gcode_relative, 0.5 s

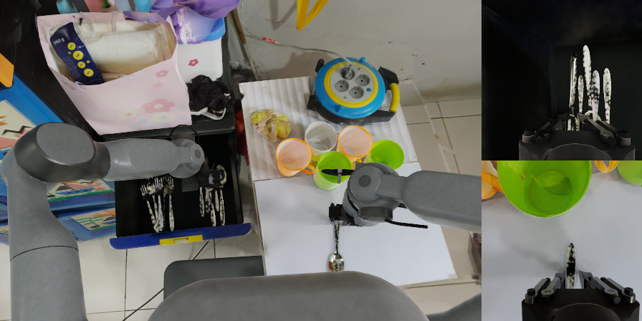R 284 -281 12, 0 0 -100, -16 -99 0, 24. L 456 41 -158, 0 -23 -97, 0 97 -23, 16. Camera 102 -17 976, 36 -2 -93, -6 -100 0

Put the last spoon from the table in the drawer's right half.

T1 G91 G1 X0.0 Y-0.4 Z-0.3 A-0.2 B0.0 C0.1 S0.0
T2 G91 G1 X0.9 Y-0.3 Z-0.1 A0.1 B-0.1 C-0.1 S16.8
